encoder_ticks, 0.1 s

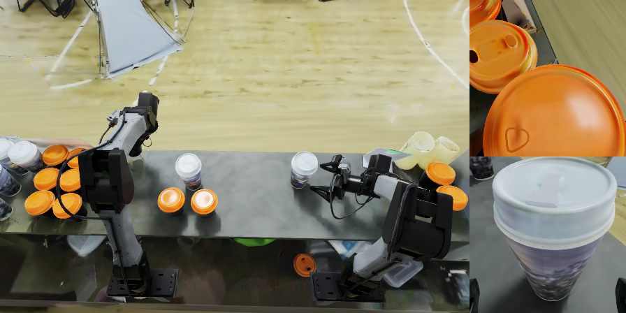R joints -18 93 43 -17 -66 -65, 324 -255 95, 43 82 -37, 88 -47 -2, 97. L joints 0 116 96 -51 -40 -63, 452 418 133, 25 64 -73, 94 -35 1, 88. Camera -134 10 890, 56 3 -83, 2 -100 -2
1840,3112,2533,1853,1292,1308,97,2048,3369,3137,1469,1598,1334,88

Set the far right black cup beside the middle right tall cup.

1840,3112,2533,1853,1292,1308,98,2030,3251,3052,1522,1649,1498,87
